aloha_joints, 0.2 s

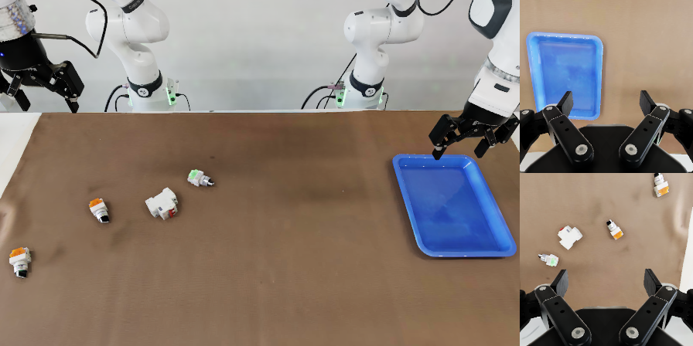R joints 0 -2 0 -88 -2 87 3, 544 -406 402, 0 -3 -100, -4 -100 3, 88. L joints -1 3 -4 -95 -1 103 -5, 602 395 321, 7 -2 -100, 6 -100 2, 88. Camera 1052 -30 880, -59 3 -80, 3 100 2
[-0.020, 0.054, -0.063, -1.654, -0.019, 1.793, -0.079, 1.00, 0.007, -0.026, 0.003, -1.530, -0.031, 1.512, 0.061, 0.99]

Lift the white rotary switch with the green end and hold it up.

[-0.020, 0.054, -0.063, -1.654, -0.019, 1.793, -0.079, 1.00, 0.015, -0.047, 0.009, -1.574, -0.031, 1.537, 0.050, 0.88]
